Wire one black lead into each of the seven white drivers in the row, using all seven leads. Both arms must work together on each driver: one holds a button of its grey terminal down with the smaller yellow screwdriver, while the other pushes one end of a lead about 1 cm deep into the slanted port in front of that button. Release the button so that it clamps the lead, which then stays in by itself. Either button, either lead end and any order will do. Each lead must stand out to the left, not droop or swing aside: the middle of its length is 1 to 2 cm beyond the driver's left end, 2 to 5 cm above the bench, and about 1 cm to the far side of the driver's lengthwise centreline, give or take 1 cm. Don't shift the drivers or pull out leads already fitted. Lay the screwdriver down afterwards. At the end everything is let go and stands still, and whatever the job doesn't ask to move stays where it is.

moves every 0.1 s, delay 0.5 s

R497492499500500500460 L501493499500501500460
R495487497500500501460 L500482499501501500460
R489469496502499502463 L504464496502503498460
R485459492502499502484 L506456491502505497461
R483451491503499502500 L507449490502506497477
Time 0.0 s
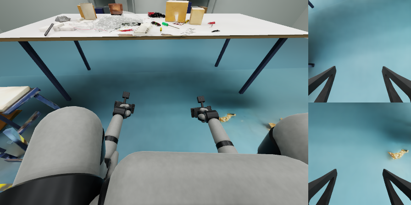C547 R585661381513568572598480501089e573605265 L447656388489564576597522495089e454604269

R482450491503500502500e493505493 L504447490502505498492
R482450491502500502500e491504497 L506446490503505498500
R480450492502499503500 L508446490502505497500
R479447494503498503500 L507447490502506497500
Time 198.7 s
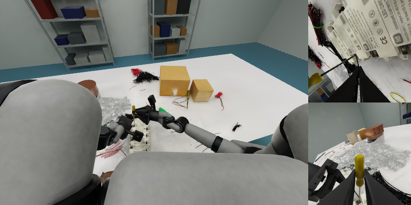C547 R473616343403502525524536590017e584593273 L467636332511581558454555430002e411540262

R500502500 L503502498
R500502500 L503502498
R500502500 L503502498
R500502500 L503502498
R500502500 L503502498
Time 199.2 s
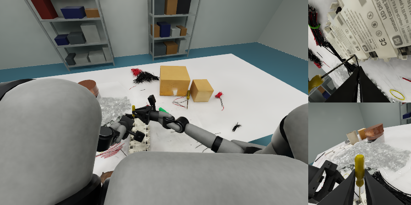C547 R473616343403502525524536590017e584593273 L468636332509582557454554430002e412541262

R500502500 L502502498
R500502500 L502502499
R500502499 L502501499
R500502499
R499502499
R500502499
R500502499
R500502499
R499502499
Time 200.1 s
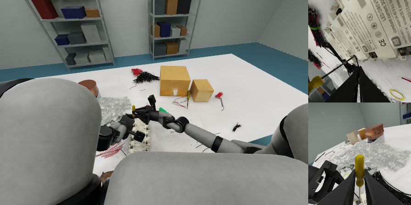C547 R473616343403502525524536590017e584593273 L468636331509582556454554430002e412541262

R499502499
R499502499
R499502499 L496501502
R499502499 L496501502
R499502499 L497502503
R499502499 L498502505
R499502499 L498503504
R499502499 L499502502
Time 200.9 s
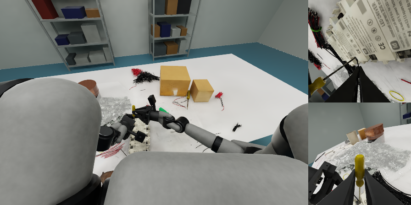C547 R473616343403502525524536590017e584593273 L469635331510582556453554430002e412541262

R499502499 L499502501
R500502499 L499502501
R500502499 L498502502
R499502499 L498502502
R499502499 L499502501
R499502499 L498501501
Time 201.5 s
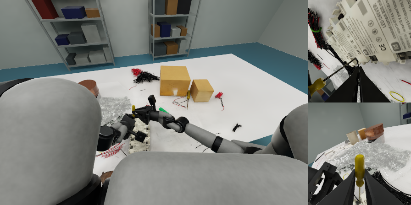C547 R473616343403502525524536590017e584593273 L470636331510582556454554430002e412541263

R499502499 L498501501
R499502499 L498501501
R499502499 L498501501
R499502499 L498501501
R499502499 L498502500
R500502499 L499502500
R500502499
R499502499
R498500500
R497498501
R497496501
R496494502
R495493502
R495491503
R495487502 L500501500500500500514e502496505
R496484501 L500501500500500500508e503495505
R496480501 L502495500
R496478501 L503493499
R495473501501500503490 L504490496
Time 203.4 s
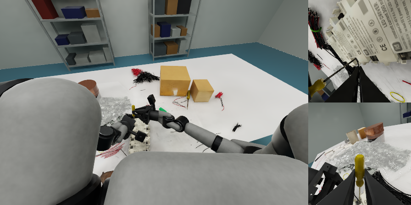C547 R473616343403503525524537590017e584593273 L470636331510582556454554430002e412541263

R494469501502500504490 L504487495
R494469501502499504490 L503481494
R495471500501499503490 L501475497
R495477501502500503490 L499483499
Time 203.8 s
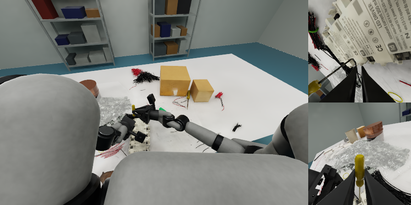C547 R473615343403506525526537589017e585592274 L470636331510583555454553429009e412539263

R495482501502500504490 L499496498e503491501
R495486500501499504490 L502503495e503495503
R494485500501499503490
R494484500502499503490 L502499501
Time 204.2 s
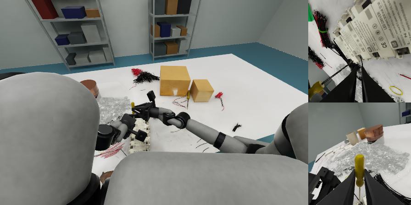C547 R473610343403506525526537589017e586591274 L471628330510582557454554430009e412536262

R494485500502499504490
R496489500501500503490
R497492500 L500502498
R498495500 L500502499
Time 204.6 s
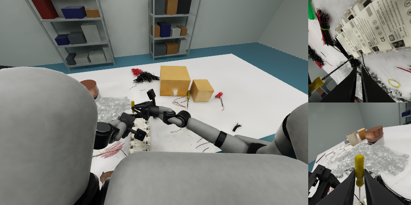C547 R473608343403506526526537589017e586590275 L470627329510583555454553429009e412532261

hold
hold
hold
hold
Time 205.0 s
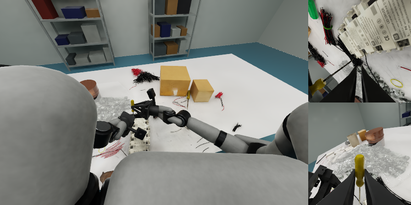C547 R472606343403504525525537590017e586590275 L470626330510582556454554429009e412532262

R507498501501501500490 L503501500499499498510
R515497502501502499490 L507501501497499495510
R528497505501504498490 L513500503496499492507
R537500508501505496490 L516498505496498490500
R539498509502505496490 L517499503495498490500
R538498507502505496490 L517501501494498489500e503500508
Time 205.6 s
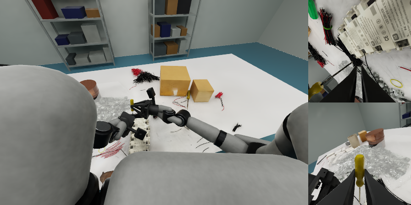C547 R472605343403503525525537590017e587590275 L470627329510583556454553429010e413532262

R538497508502506497490 L518501502494498489500e503500508
R539497508502506497490 L516497506496498490500
R527500505501504497490 L512497505498499493500
R527501504500504497490 L510500504497499493500
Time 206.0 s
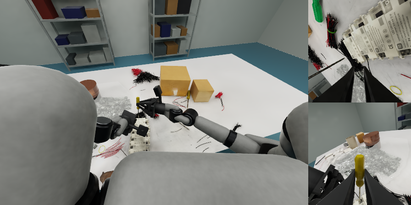C547 R482602344405504530529535589017e594586272 L474626330517584551462553424018e413532263

R532498504501504497490 L513501503495498491500
R539496507502505497490e520484486 L516500504495498490500
R528502504501504497490e513491489 L512502501496499493500
R525503499500503498490 L511502501496498492500e503502507
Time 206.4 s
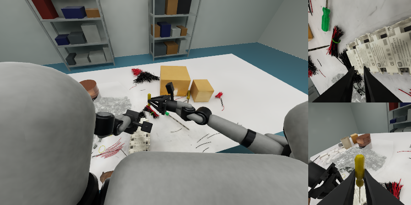C547 R496599347407506537537531588017e603579269 L481626330528585544472551419018e413533265

R531501498500504498490 L513502502495498490500e503502507
R540499502501505496490 L516498505495498490500
R528503502501503497490 L512498504497499493500
R526503499500503497490 L512499503497499493500
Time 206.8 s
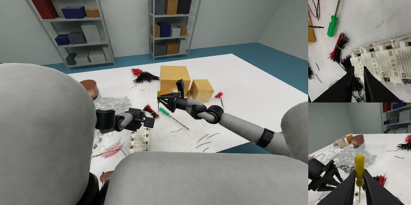C547 R508596349410509542543527586017e610573265 L486625332537584540480549415018e414534267

R532501498500504498490 L515502500495498491500
R540500499502505496490 L519501501494497490500
R527504499501503497490 L513501501496498493500
R525503497500502497490 L518502499497499494500
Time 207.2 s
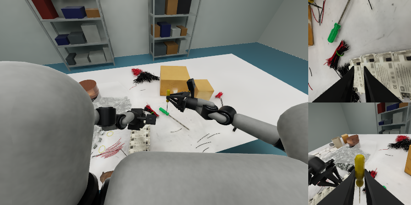C547 R521595349413511548549525584017e616564260 L492625333547581535489545411018e414536269

R531500498501503498490e506468495 L525503498496498494500
R539500499501504496490 L532502496495497493500
R527501499500502496490 L522501498497498495500
R527498500502502497490 L525501497497498495500
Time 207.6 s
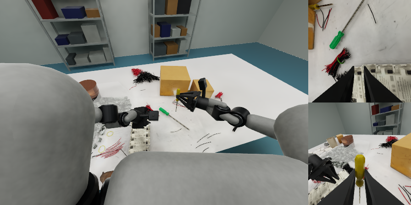C547 R531593349416512553554522581017e620555257 L497625332554578531496540408018e415538271

R532497499502503498490 L532501496497497495500
R541501499501505496490 L541500493496498494500
R528503498500503496490 L529499494497499495500
R526502498500502497490 L529499495497498495500
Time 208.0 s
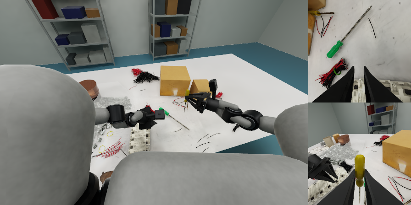C547 R542593348419513557558521578017e622544255 L506625331559575529502534406018e417543274

R532499498501503498490 L532500496496497495500
R540499500501504496490 L541500492495498493500
R527500499501502497490 L528500496498498495500
R525499499501502497490 L525503497497498496500
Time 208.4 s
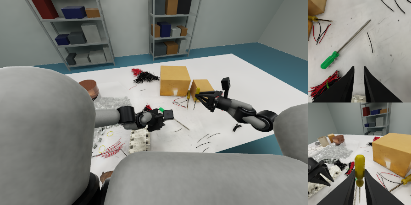C547 R555590348423514562563517576017e623535253 L517626329562573527507529405018e420551278

R531498498501503497490 L529504496496497496500
R540497499501504496490 L538502494495497494500
R527498500501502497490 L528500495497498495500
R526499499501502497490 L525501497497497496500
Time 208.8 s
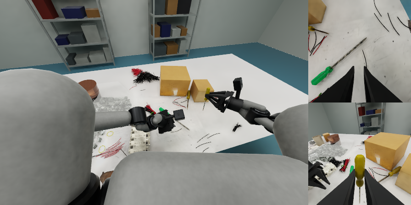C547 R568589348427515566568514572017e622527252 L532625326567569525512524404018e426560283

R531497498501503498490 L529503497496496496500
R539497498501504496490 L538502494495497494500
R526498499501503497490 L527500496497498495500
R525498499501502497490 L525501497497497496500
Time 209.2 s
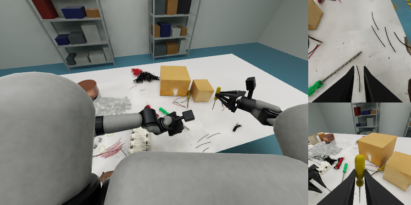C547 R578588347430516570571512569017e621522251 L542626325570568524516518403018e432567285

R531497498501503497490 L530503497496496495500
R540496499502504497490 L538501494495497494500
R526497499501502498490 L526499495496498495500
R525498499501502498490 L525503499497498496500e522524492
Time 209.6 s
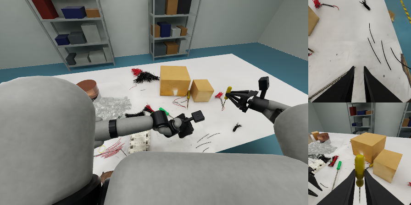C547 R590586347434517574575509565017e620519250 L553626322572565523520512403018e440576287

R529497498501503497490 L529509501497497496500e529527490
R537497499501504496490 L536511497496498496500
R525497499501502497490 L532511499497499496500
R515499499 L524513503
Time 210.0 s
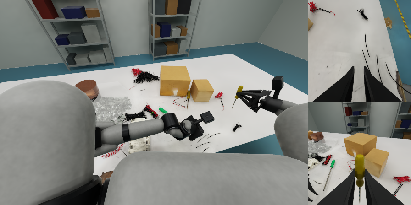C547 R604585347439517578579505561017e619517250 L567626320576561522524505403018e451584286

R508500498 L518514503
R507500499500500499490 L515511502
R506500499 L514507501e514510494
R505500499 L510506501e511509493
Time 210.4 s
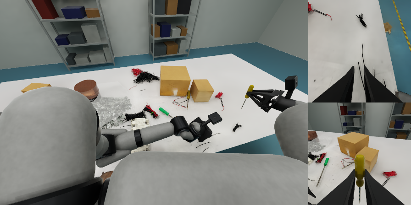C547 R615583346444517581582502557017e619516250 L577630321577560524529501404018e460591284

R503500499 L507507501
R502501499 L505507503
L506506503
L506505503
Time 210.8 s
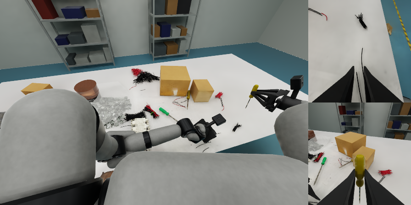C547 R617583346444517581582501556017e619516250 L582635322577559524529501404018e466593284

L506506502
L504504502
L502502501
hold
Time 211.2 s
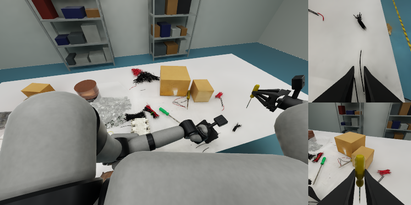C547 R618583346445517581583501556017e619516250 L585637322577560524529501404018e470595283

hold
hold
hold
hold
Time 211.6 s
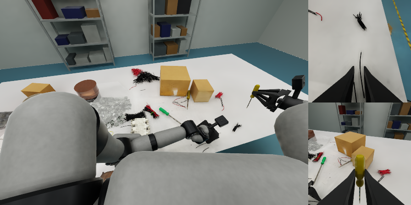C547 R618583346444518581582501557017e619516250 L587639322577559524529501404018e472595283

L503505501
L506508501
L507508500
L505505500
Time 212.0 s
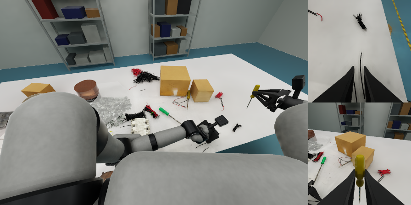C547 R618583346444518581582501557017e619516250 L587639323577559523529500404018e472595282

L504505500
L503507500
L502506500
L502504501
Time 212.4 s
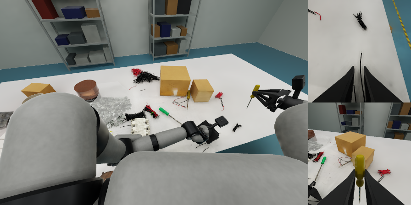C547 R618583346444518581582501557017e619516250 L588640323577559523529501404018e473595282

L501506501
L499507500
L498508499
L498506499
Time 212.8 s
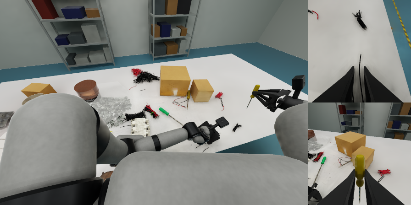C547 R618583346444518581582501557017e619516250 L590642323577559523529501404018e475596282

L498506499
L498505499
L498505499
L499505499
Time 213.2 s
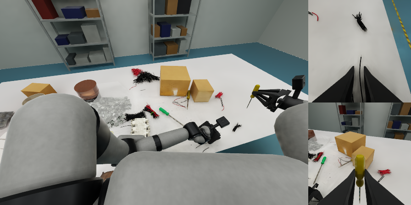C547 R618583346444518581582501557017e619516250 L591642324578558524529501404018e476596282

L499504499
L499504499
L499504499
L499504499
L499504499
L499504499
L499504499
L499504499
L499504499
L498504499499500501495
L499504499499500501495
L498504499499500501493
L498503500500499501495
L498503500500500501495
L498504499500500500495
L498503500
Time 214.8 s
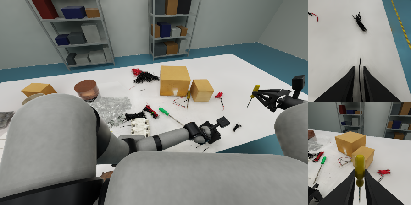C547 R618583346444518581582501557017e619516250 L592642323578558523528500404015e476596282

L498503500
L499503500
L499503500
L499500500
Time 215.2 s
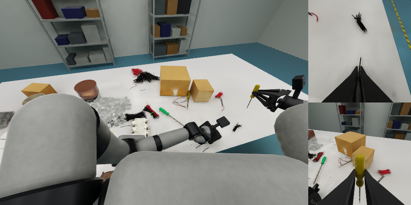C547 R618583346444518581582501557017e619516250 L592642324578558523528500404004e476596282

L499497500
L499491500
L500485500
L495476501
L490468501
L490469503502500497500
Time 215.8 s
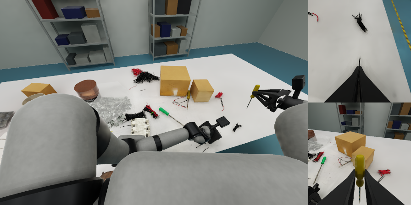C547 R618583346444518581582501557017e619516250 L591642324578558523529500404001e476596282

L493477503502500497500
L495484503
L498483503502500498500
L500481503502500497500
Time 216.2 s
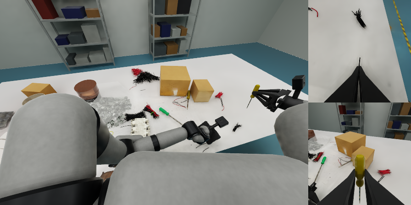C547 R618583346444518581582501557017e619516250 L587639322576561522529498404002e472596282

L500481504503500497500
L499483504503500497500
L499483504502500497500e496502498
L502483504502500497500e499503498
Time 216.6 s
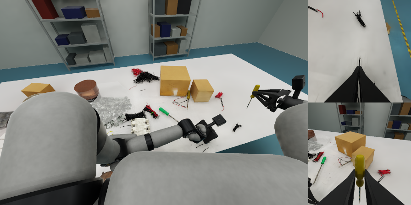C547 R618583346444518581582501557017e619516250 L583636321576561521529498404002e468595282

L505484504502500497500
L508488500501501497500
L508487501501501496500
L508487501502501496500
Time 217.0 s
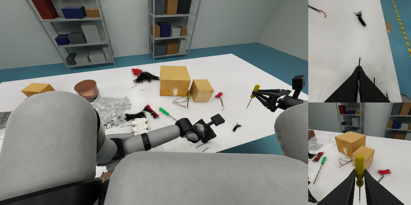C547 R618583346444518581582501557017e619516250 L580635321576561522529499404002e465594282

L508487502502501496500
L506490502501501497500
L504494501
L502496501
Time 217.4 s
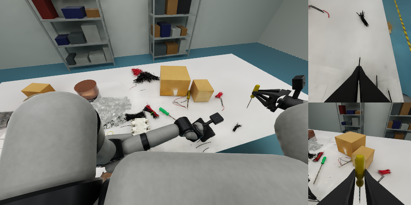C547 R618583346444518581582501557017e619516250 L578634322575562523529500404002e464595281

L502498500
hold
hold
hold
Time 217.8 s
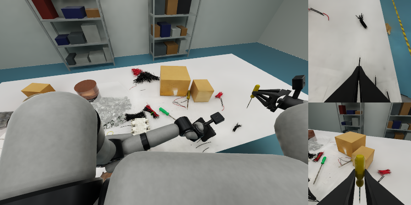C547 R618583346444518581582501557017e619516250 L579632322577560523529500404002e464595281

hold
hold
L493499500501500501500
L485497500502501502500
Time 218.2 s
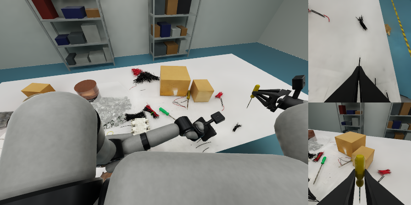C547 R618583346444518581582501557017e619516250 L580631322577559523529499404002e463594281

L472497500503502504500
L463499500503503507500
L462499499503503507500
R494502500 L463499499504503506500
R489502499500499501490 L461501499504502506500
R486502499 L459501499504502507500
R492503499 L474502498502502505500
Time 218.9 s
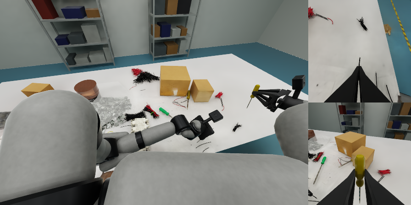C547 R618583346444518581582501557017e619516250 L574628322577559523527503404002e458592282

R483503499499498501490 L474503499502502504500
R472505498498497502490 L468503498503503505500
R464506497498496502490 L459504499504503507500
R479504498 L472505500503502505500
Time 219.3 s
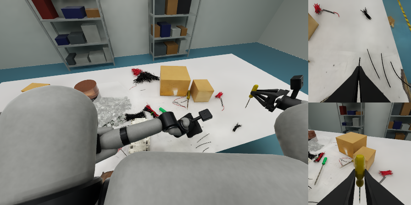C547 R616583346443517580582502557017e619516250 L559625324573563525524511403002e446586282

R480505498498498501490 L474503499503502504500
R472507498498497502490 L470502497503503505500
R462506497498495503490 L461503499504503507500
R475505498498497502490 L470504501503501505500
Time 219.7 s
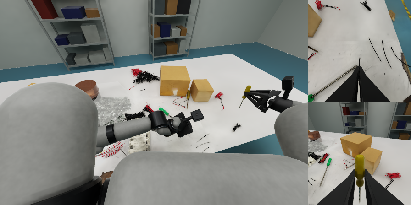C547 R605584345439516577579504561017e619516250 L546625323570567525519517403002e436578281

R475505499499497501490 L471503499503502504500
R469506499499497501490 L468502498504503505500e483468493
R461507498498496503490 L460503500504502507500e483462492
R473506499498497503490 L470503504503500505500
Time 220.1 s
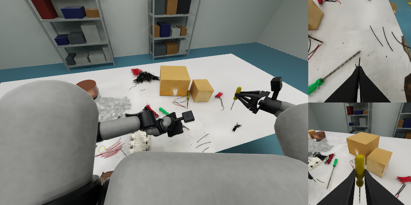C547 R596585344436517575576506564017e619516250 L537625323568569526515521403002e428570279

R475505499498497502490 L470503503503501505500
R468506498498497502490 L467503499504502505500
R461507497498496503490 L459503500504502507500
R473506498499497502490 L471503499503501505500e494474492
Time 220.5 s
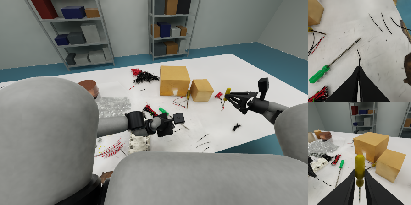C547 R582587344431517570572510569017e620518250 L524625323565571526509527404002e421558276

R474505498499497502490 L473502499503502504500e496474493
R468506498498496502490 L467501503505502505500
R461506497498495503490 L457503504506501508500
R474505498499498502490 L468505502504500506500
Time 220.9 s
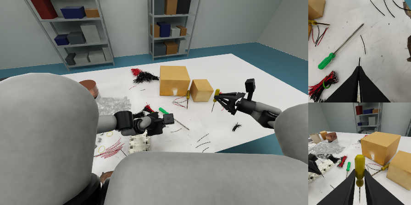C547 R570588343427516566568513572017e621522251 L512625324561574529505533406002e416548272

R474505498499498502490 L472506498504501506500
R468507498498496502490 L469505498507502507500
R461505497498495503490 L464505498508502508500
R473504498499497502490 L472504500506501506500
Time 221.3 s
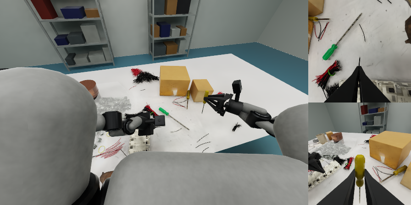C547 R558590343422515561563516576017e622527252 L502623324559575531499539408002e414539268

R473504498499498502490 L473504500506501507500
R468506499498497502490 L470504499508502508500
R460504497498495504490e494526512 L465505498509502509500
R473502499499497503490e494514511 L473504499506500506500
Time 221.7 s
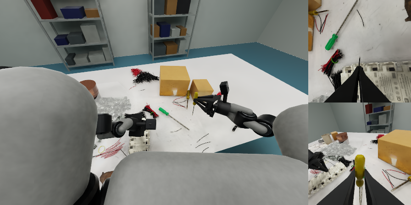C547 R546592342419514557559519579017e622536253 L492625323555576534493545411002e412533263

R474499503501497501490 L475504499506501506500
R470497504502497501490 L471503499509502507500
R462504498499496502490 L464505498509502508500
R474505498498498502490 L473504498506501506500
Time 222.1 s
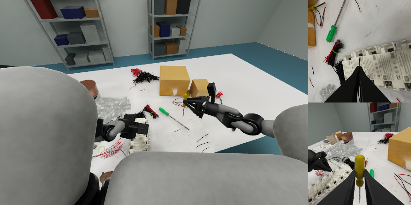C547 R533594340415513552553525581017e622545255 L482626322549578540484553416002e412529260

R474506498498497502490 L479505498505501505500
R469509497498496501490 L481505498506501505500
R462509495498495502490 L477507498507501506500
R474504497499497502490 L482506498505501505500
